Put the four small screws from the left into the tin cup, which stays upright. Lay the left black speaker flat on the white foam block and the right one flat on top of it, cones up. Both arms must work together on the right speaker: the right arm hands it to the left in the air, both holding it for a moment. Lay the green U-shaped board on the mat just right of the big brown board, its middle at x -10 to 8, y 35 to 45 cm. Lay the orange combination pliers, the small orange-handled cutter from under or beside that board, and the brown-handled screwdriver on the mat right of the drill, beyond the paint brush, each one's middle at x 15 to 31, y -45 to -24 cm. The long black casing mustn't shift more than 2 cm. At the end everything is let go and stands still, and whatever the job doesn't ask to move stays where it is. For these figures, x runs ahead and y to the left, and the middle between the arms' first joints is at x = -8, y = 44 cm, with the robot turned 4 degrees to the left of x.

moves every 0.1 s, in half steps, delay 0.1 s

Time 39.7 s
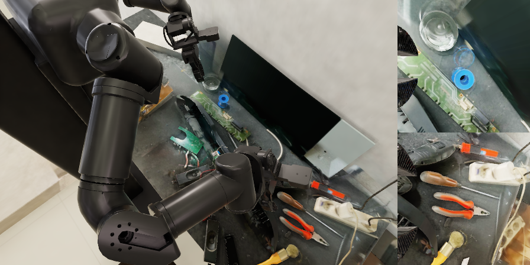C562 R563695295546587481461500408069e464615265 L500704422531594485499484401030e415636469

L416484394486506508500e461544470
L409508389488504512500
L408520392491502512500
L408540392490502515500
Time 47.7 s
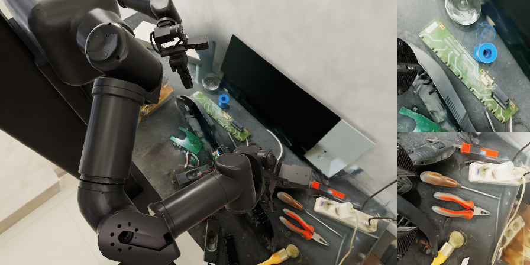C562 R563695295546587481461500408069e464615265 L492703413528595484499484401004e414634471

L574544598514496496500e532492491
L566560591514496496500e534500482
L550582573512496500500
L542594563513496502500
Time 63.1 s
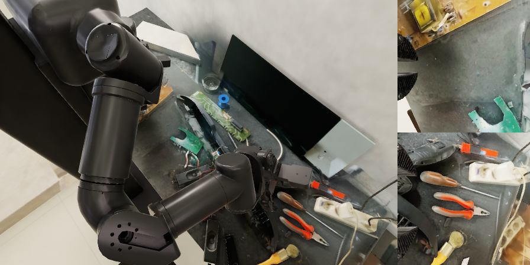C562 R563695295546587481461500408069e464615265 L439710386495593465546471416015e381643466

L392552420508486521500
L396564427516488519500
L406572439523490515500e474532432
L418574448528492509500e483530429
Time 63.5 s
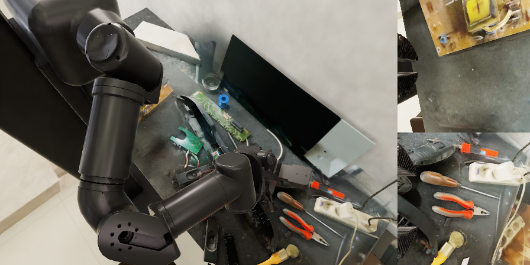C562 R563695295546587481461500408069e464615265 L420722373487595473558485420015e373650455

L442556465524498505500
L458536472515500502500
L485518490509498499500
L490506492
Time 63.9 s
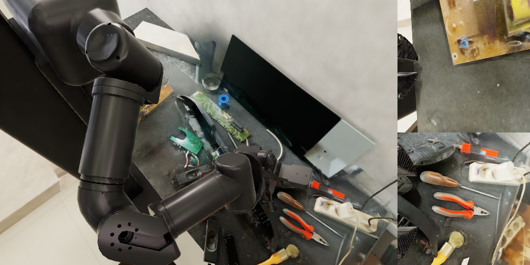C562 R563695295546587481461500408069e464615265 L410732367485598487560499420015e371654445

hold
hold
L497506499
L497512499
L495520499
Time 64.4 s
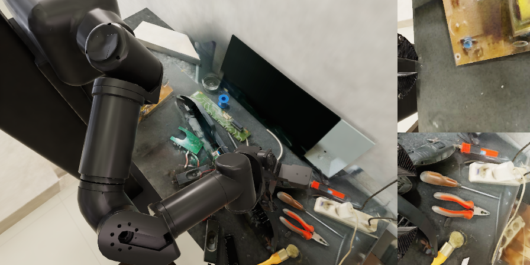C562 R563695295546587481461500408069e464615265 L409733367485598488560499420015e371654444

L495524499
L495522499
L499518498
L498512497
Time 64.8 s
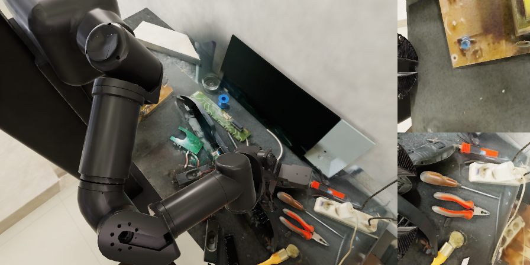C562 R563695295546587481461500408069e464615265 L409738367485598488561499420015e371654443

L498508497
L499504498e512502505
L497504499e510502506
L498504501
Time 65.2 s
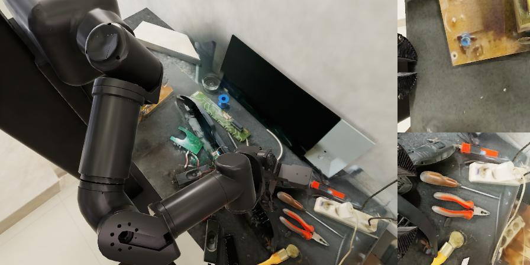C562 R563695295546587481461500408069e464615265 L409738367485598488561499420015e372654443

L498504501
L498504501
L498504501
L498504501
L499504503
L499504503
L499504503
L499504503
L499504503
L499504503
L499504503501500502495
L499502503501500502495
L499502503500500500495
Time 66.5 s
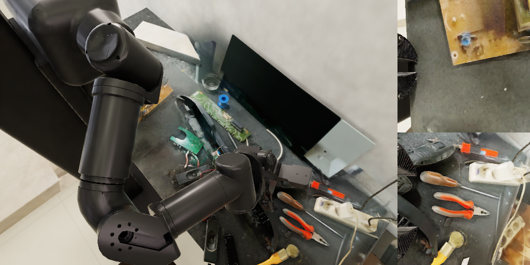C562 R563695295546587481461500408069e464615265 L409738366485598488560499420013e372654444

L499502503500500500495
L499502503500500500495
L501502502502500499495
L501502502502500499496
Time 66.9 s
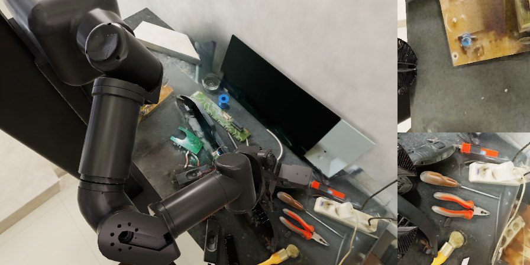C562 R563695295546587481461500408069e464615265 L409738367485598488560499420004e372654444

hold
hold
hold
L501502502500500500508
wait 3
L499500503500500500514
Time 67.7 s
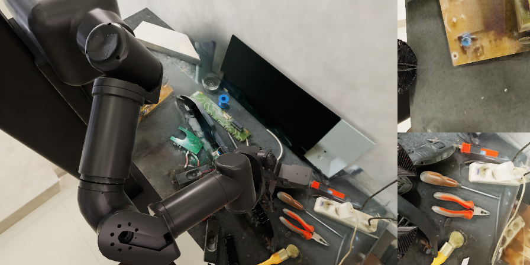C562 R563695295546587481461500408069e464615265 L409738367485598488560499420003e372654444

L499500503500500500513
L499502503500500500510
L498502504
L498502504
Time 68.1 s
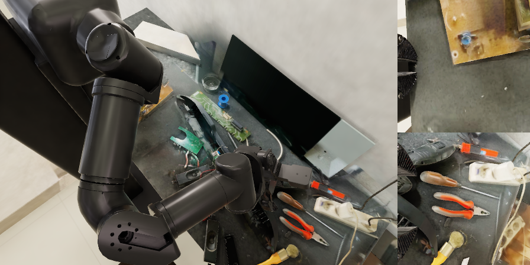C562 R563695295546587481461500408069e464615265 L409738366485598487560499420014e372654444

L498502504
L498502504
L498502504
L498502504
L498502504
L498502504
L498502504
L498502504
L498502504
L498502504
L498486504
L499470505
L502462499
L503464498
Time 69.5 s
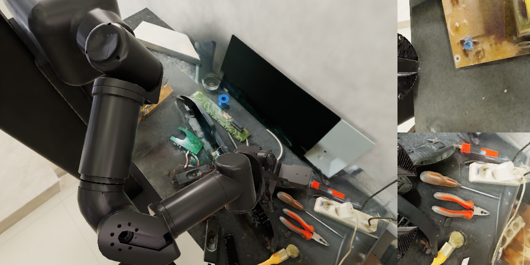C562 R563695295546587481461500408069e464615265 L408735367485598488560500420015e372654444

L502478499
L501490497
hold
hold
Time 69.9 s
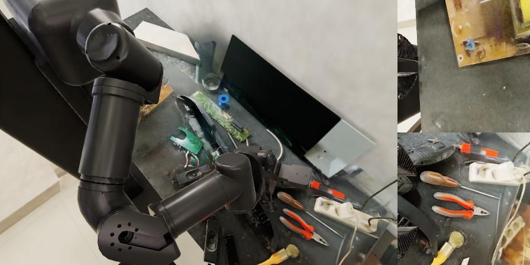C562 R563695295546587481461500408069e464615265 L409732367485598488560499420015e371654445

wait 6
L500506500
L500514500
L500524500
L502530499
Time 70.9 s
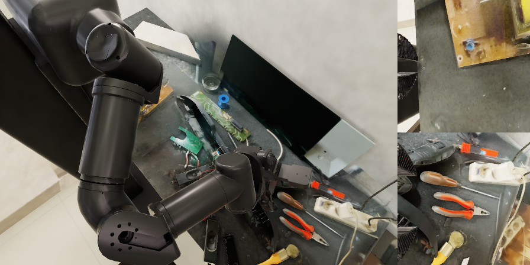C562 R563695295546587481461500408069e464615265 L409733367485598488561499420015e371654445

L502528499
L502522499
L502514499
L502508499
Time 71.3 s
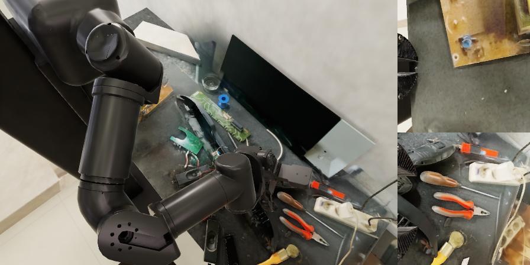C562 R563695295546587481461500408069e464615265 L408738367485598488560499420015e372654444

L503504498e512502505
L503504501e512502505
L504504502
L502504503
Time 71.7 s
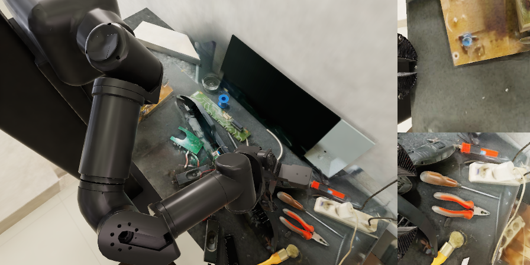C562 R563695295546587481461500408069e464615265 L408738366485598488560499420015e373654444

L502504503
L504504502
L504504502
L502504503
L502504503
L504504502
L504504502
L502504503
L502504503
L505500504
L505498504
L506498506
L505500504
L505502504500500500495
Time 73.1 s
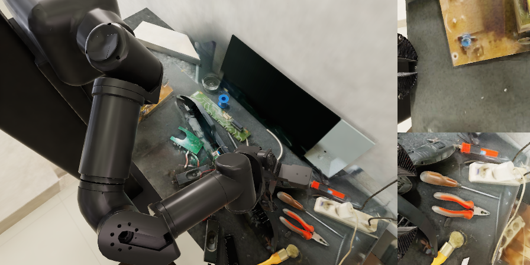C562 R563695295546587481461500408069e464615265 L409738367485598488560499420015e373654445

L504504502500500500495
L504504502500500500495
L505504501500500500495e512500505
L505502501500500500495e512500505
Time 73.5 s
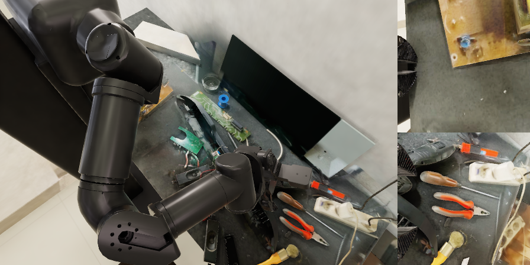C562 R563695295546587481461500408069e464615265 L409738367484598488560500420009e374654445

L505502501501500497495
hold
hold
hold
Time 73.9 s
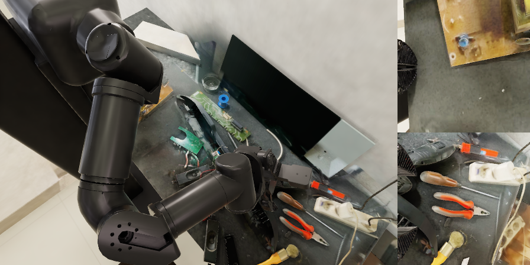C562 R563695295546587481461500408069e464615265 L409738367485598488560499420003e375654445

hold
L503502501500500500508
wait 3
L505488501496502498500
L512476500492502495500
L539452503486504488500
L562436503477508481500
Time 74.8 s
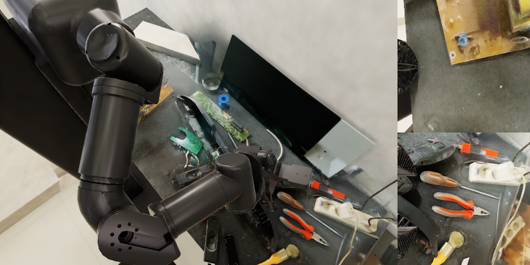C562 R563695295546587481461500408069e464615265 L411735367487598484559495420003e375653448

L594434517477510477500
L611438527479512473500
L622444541486514473500
L619452552495514475500
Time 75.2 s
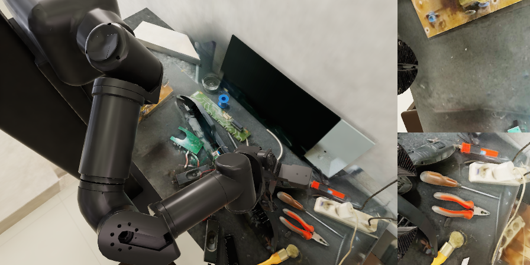C562 R563695295546587481461500408069e464615265 L428723370501595469550473418003e380649458

L621456563500514477500
L616454566504514479500
L615456576508512479500e548476530
L610456579511512479500e544476527
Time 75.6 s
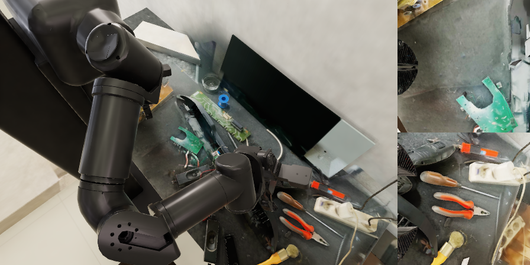C562 R563695295546587481461500408069e464615265 L451714382511594468537466413003e391643467

L603458583513510483500
L603456588516510484500
L602460590516512484500
L601462591517512485500
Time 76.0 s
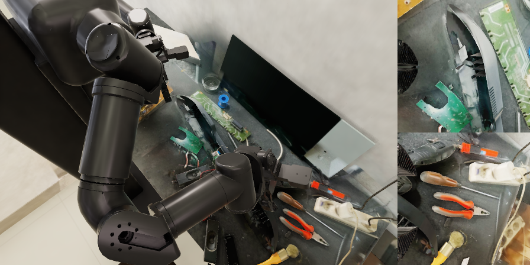C562 R563695295546587481461500408069e464615265 L471706398520595475525470408003e400637473

L602472593518510487500
L601480591518510487500e553472508
L596504592519510489500e550480498
L592522589518508492500
